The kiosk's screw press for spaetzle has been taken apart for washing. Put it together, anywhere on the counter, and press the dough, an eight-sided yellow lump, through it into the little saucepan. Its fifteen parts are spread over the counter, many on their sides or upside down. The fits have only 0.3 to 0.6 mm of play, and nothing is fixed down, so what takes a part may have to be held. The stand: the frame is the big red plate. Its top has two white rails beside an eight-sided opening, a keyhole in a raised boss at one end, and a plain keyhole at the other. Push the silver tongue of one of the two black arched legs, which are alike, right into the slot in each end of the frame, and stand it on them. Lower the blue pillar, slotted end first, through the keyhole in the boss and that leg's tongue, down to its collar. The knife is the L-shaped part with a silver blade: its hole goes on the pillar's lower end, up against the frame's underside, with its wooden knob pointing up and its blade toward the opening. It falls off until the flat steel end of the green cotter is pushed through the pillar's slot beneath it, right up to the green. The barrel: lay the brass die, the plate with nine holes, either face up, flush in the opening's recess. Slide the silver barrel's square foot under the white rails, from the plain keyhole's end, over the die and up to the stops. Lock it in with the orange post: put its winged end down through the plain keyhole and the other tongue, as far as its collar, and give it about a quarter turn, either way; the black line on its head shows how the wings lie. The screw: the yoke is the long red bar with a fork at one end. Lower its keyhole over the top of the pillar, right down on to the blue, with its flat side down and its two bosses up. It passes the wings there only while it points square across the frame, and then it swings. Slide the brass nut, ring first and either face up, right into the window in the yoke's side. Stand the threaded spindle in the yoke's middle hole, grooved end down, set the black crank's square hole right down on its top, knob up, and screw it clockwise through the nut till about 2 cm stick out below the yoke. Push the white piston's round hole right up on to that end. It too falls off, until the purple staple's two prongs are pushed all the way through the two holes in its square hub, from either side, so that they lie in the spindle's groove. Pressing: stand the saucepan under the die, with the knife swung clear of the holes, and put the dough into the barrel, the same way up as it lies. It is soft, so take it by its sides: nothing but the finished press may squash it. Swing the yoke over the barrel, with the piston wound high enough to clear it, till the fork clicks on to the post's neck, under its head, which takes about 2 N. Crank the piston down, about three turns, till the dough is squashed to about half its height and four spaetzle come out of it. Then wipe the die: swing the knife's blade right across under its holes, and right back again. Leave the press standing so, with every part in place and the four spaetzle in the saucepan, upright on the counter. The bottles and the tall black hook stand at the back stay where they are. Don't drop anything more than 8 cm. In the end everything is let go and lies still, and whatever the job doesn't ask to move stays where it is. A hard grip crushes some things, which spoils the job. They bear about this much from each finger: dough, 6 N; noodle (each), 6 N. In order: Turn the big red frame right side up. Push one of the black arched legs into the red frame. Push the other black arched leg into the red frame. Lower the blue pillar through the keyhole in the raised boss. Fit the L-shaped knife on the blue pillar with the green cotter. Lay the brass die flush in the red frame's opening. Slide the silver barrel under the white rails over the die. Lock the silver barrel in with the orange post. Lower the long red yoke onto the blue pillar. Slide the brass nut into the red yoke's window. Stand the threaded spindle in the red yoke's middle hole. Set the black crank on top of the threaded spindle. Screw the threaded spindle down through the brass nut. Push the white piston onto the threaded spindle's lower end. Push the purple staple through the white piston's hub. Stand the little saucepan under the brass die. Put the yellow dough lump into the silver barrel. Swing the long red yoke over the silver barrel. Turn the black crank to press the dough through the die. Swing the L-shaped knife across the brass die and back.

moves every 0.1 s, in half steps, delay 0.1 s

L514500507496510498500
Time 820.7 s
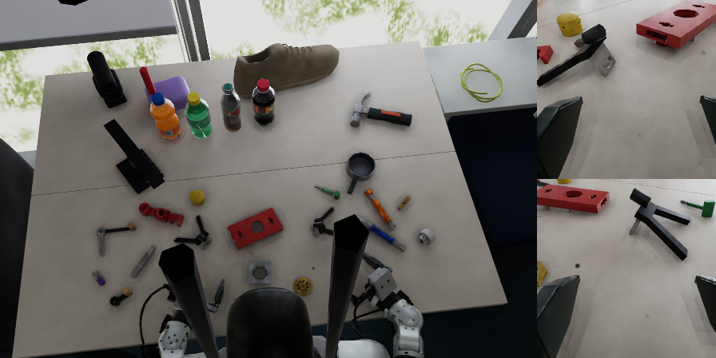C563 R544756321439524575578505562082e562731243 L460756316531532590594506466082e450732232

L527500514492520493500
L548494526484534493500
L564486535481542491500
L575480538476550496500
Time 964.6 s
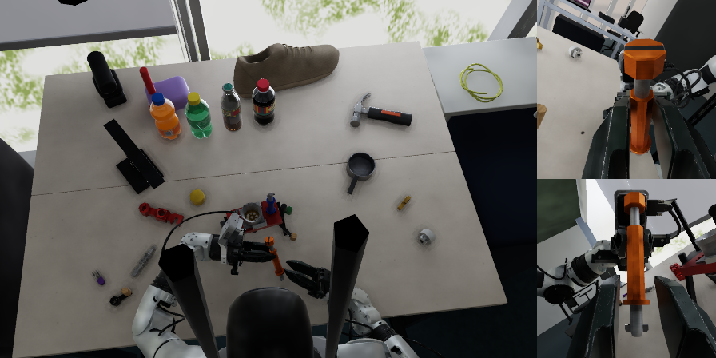C563 R506734315414464536514551585024e566733260 L501729320599495489488450415014e438724284

L451492536523486512490
L438484548531482514490
L429476565539476519490
L428468575544470523490
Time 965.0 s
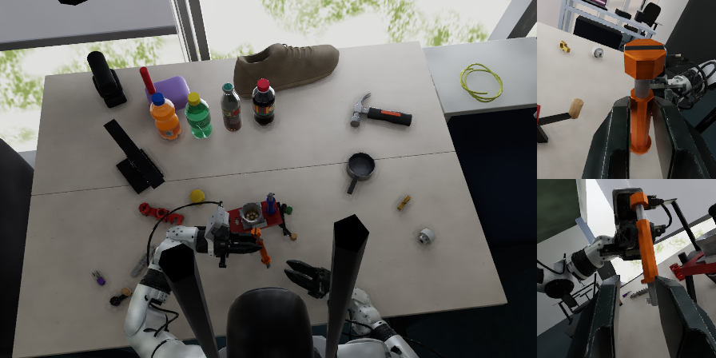C563 R506734315414464536514551585024e566733260 L491727328600505499500464407014e435720284

L438470578542468527490
L452476577538470531490
L467490568528474526490
L474502558522476524490
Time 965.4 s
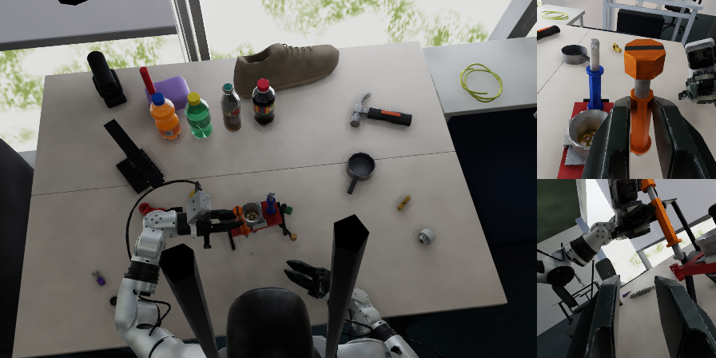C563 R506734315414464536514551585024e566733260 L482722341596520517520489403014e433715287

L483514541515482517490
L490518527513488513490
L495514514508494507490
L500506506504496502490
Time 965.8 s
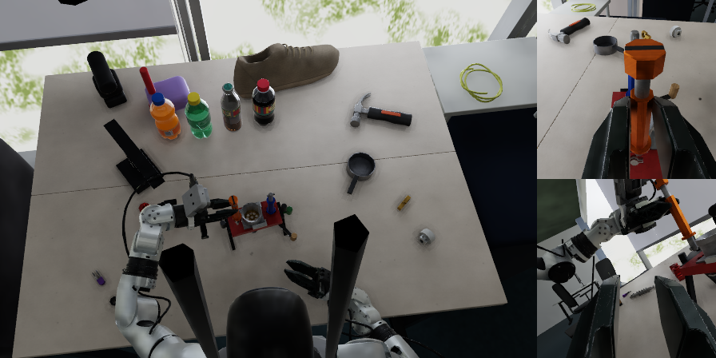C563 R506734315414464536514551585024e566733260 L480724347593526527528499404014e433714288

L500506502
L500504500
hold
L500504500
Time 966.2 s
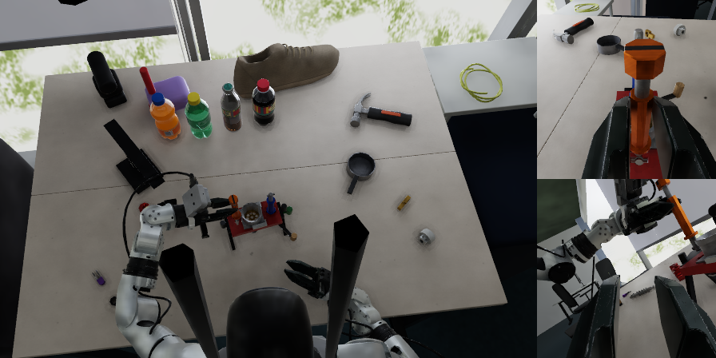C563 R506734315414464536514551585024e566733260 L480724347593526528529499404014e433714288

hold
hold
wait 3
L500508498
L498516498500502502490
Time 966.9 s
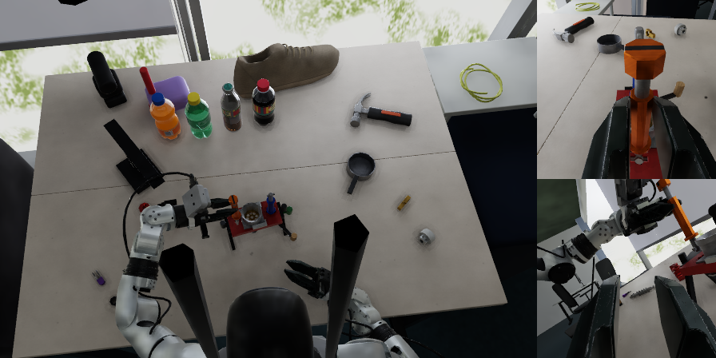C563 R506734315414464536514551585024e566733260 L480725347592526528529499404014e434715287

L500520498
L498522500
L500522500
L500522502
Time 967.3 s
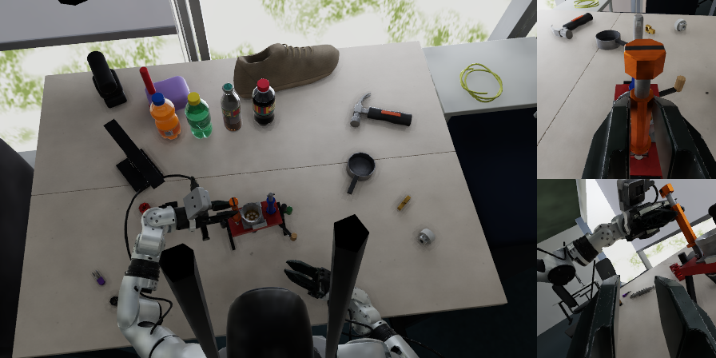C563 R506734315414464536514551585024e566733260 L479728347592526528529499404014e434716287

L500516502
L498516500
L500516500
L500516500
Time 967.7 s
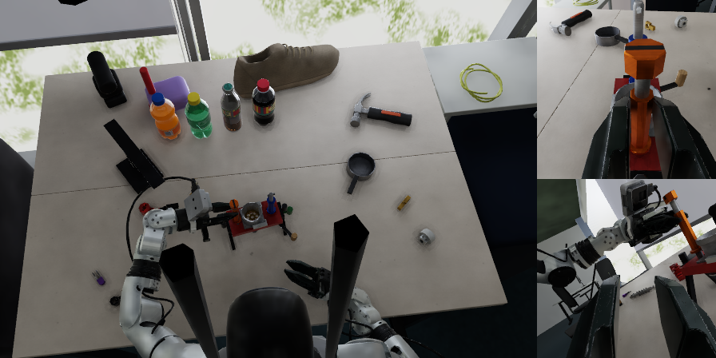C563 R506734315414464536514551585024e566733260 L479731347592526528529499404014e435717287

L500516500
L500516500
L498512500
L500508500
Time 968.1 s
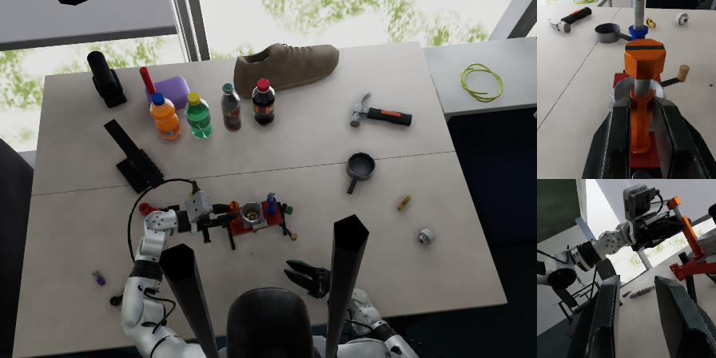C563 R506734315414464536514551585024e566733260 L479733347592526528529499404014e435718287

hold
hold
hold
hold
hold
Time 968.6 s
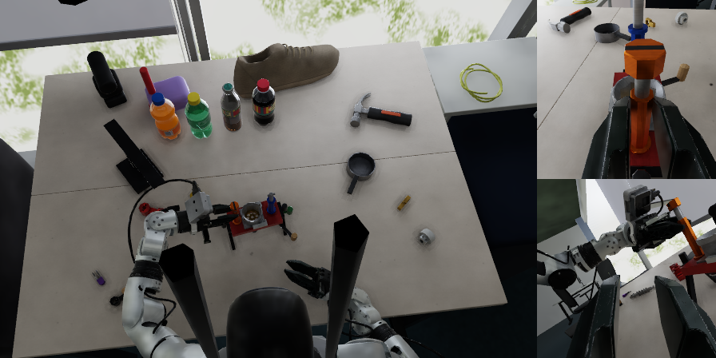C563 R506734315414464536514551585024e566733260 L479733347593526527529500404014e435718287

L500502500500484500490
L500502502500470500490
L500500502498458500490
L498500502496454500490
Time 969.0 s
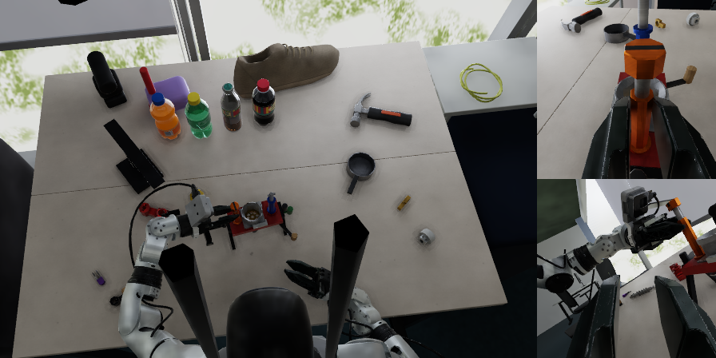C563 R506734315414464536514551585024e566733260 L480733347587526543544501410014e433720282

L498500502496452498490
L498500502498452498490
L498500502498454500490
L496502500496454500490
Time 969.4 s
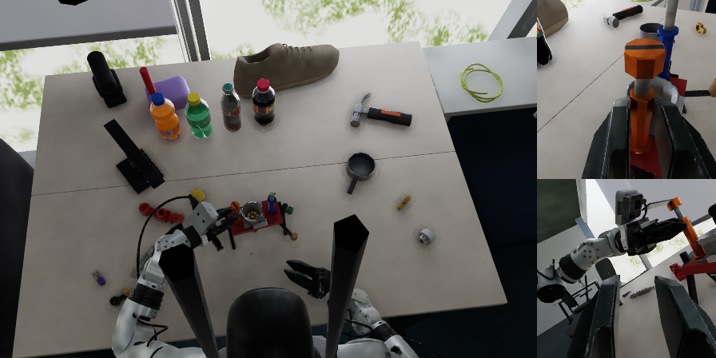C563 R506734315414464536514551585024e566733260 L479733347573525563565501424014e431723276

L496502500496454500490
L496502500498454498490
L496502500498454500490
L496504500498454500490
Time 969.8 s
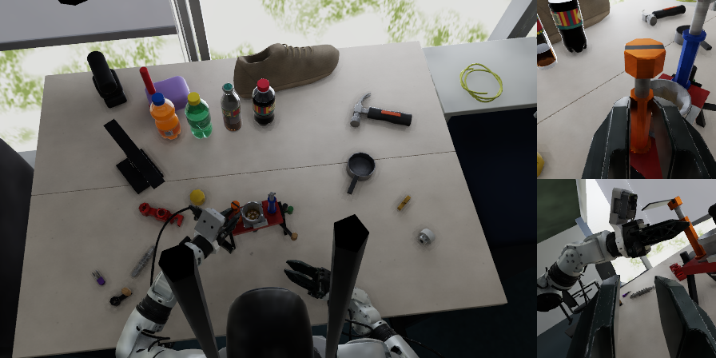C563 R506734315414464536514551585024e566733260 L479733348553525581584500445014e434727273

L496504498498454500490
L496504496498454500490
L496504496498456502490
L496504496498456502490
